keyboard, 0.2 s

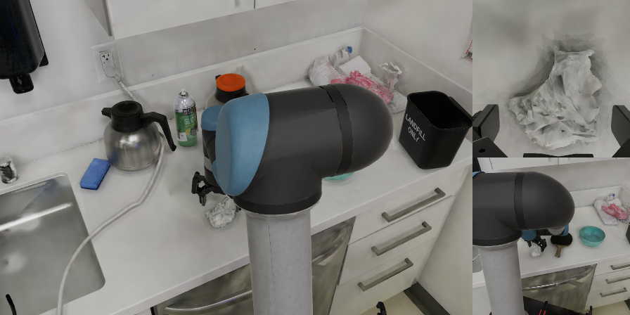R -39 878 808, 0 100 3, 97 1 -22, 85. Camera 922, 0 66 75, 100 0 0

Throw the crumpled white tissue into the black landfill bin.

> f8 w1 k1 e2
